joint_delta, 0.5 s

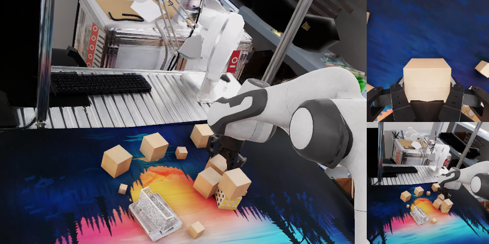R joints -10 46 -7 -93 8 138 -1, 661 -190 43, 0 0 -100, -90 -44 0, 57. Camera -23 490 822, 67 -48 -57, -38 -88 29

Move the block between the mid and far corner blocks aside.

R503496481528515465553460
